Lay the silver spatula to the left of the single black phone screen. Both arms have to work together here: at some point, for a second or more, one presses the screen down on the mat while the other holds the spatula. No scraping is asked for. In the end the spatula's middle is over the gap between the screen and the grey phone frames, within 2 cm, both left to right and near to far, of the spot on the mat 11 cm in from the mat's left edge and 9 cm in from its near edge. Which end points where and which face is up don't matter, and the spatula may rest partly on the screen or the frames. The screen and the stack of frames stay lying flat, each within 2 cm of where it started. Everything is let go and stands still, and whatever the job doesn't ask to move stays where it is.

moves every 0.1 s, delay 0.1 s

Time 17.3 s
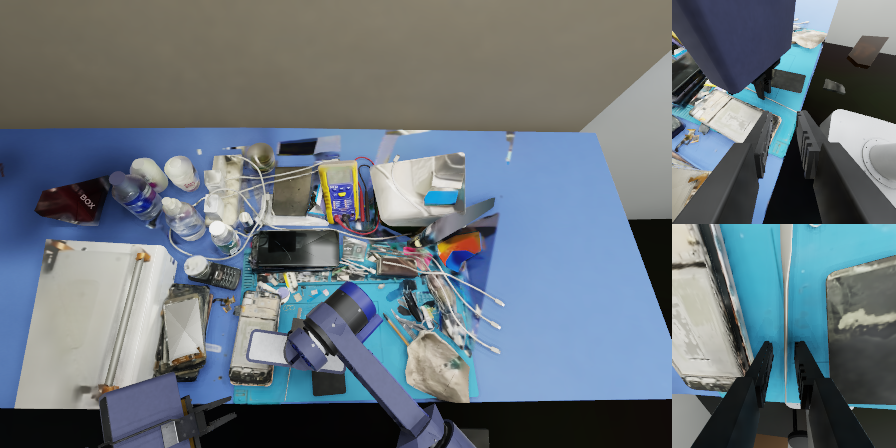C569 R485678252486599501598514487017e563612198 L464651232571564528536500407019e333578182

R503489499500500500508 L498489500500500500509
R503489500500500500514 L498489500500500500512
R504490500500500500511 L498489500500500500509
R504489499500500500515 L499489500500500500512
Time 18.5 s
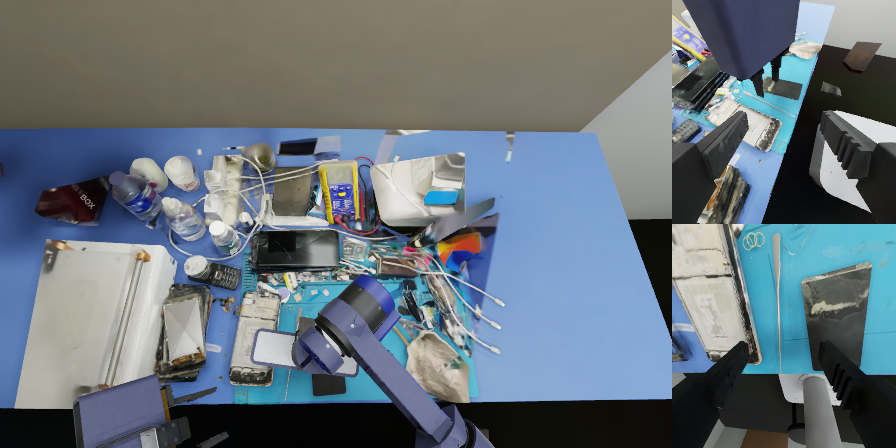C569 R488668251486599501598514487054e567613200 L462641232571564528536500407054e332570182

hold
hold
hold
hold
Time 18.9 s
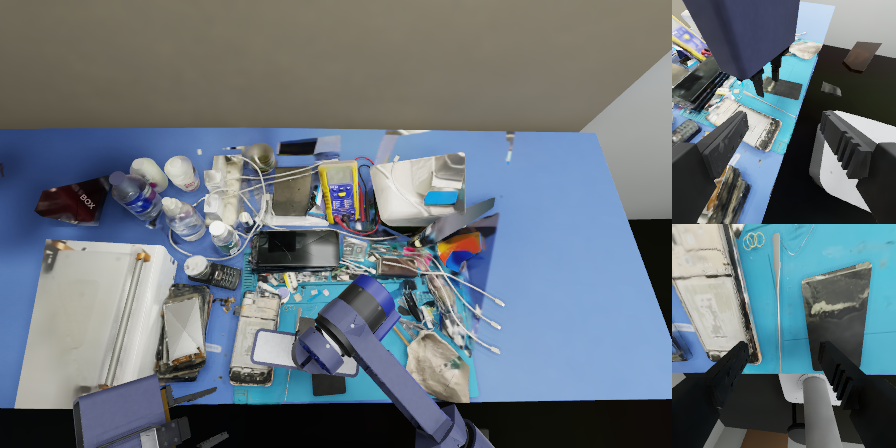C569 R488668251486599501598514487054e567613200 L462641232571564528536500407054e332570182

hold
hold
hold
hold
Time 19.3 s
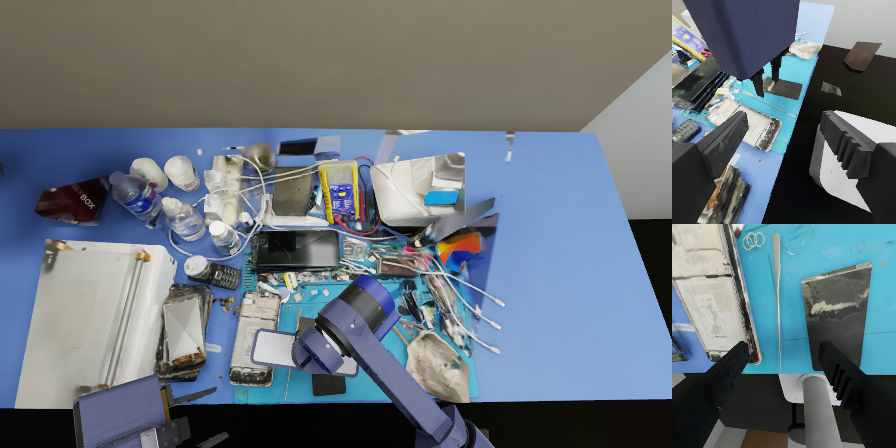C569 R488668251486599501598514487054e567613200 L462641232571564528536500407054e332570182

hold
hold
hold
hold
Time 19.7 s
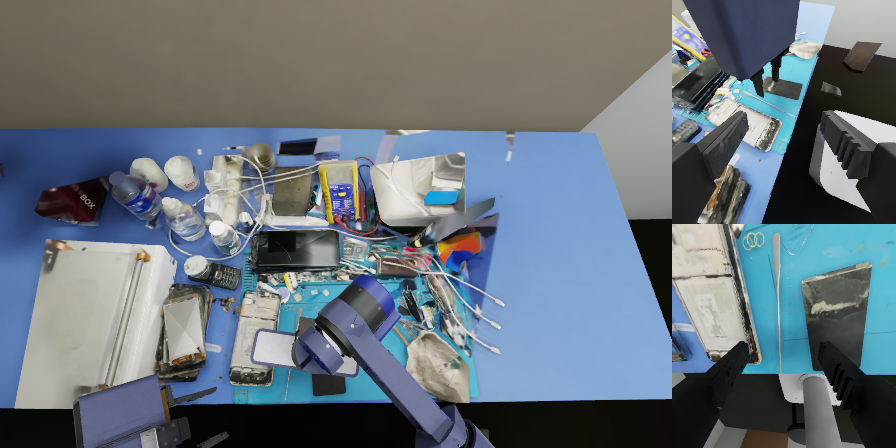C569 R488668251486599501598514487054e567613200 L462641232571564528536500407054e332570182

done
